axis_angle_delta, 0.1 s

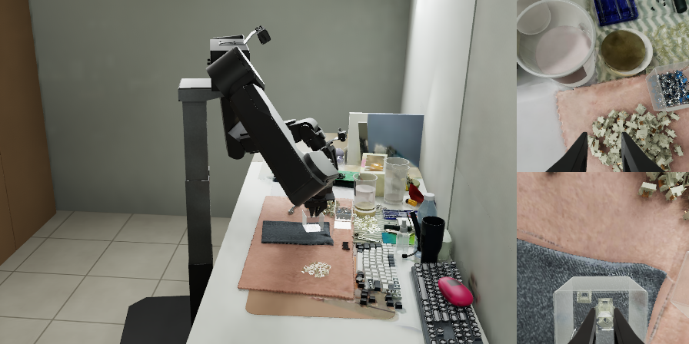R 366 -113 63, -2 35 -94, 100 8 1, 12. L 468 82 140, 53 -24 -82, -41 -91 0, 24. Base. Camera 62 -1755 810, 7 94 -34, 100 -8 0

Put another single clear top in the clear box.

right position: 0.0 0.0 0.0; gripper: 2.7
left position: 0.0 0.0 0.0; gripper: 2.5
base: 0.0 0.0 0.0
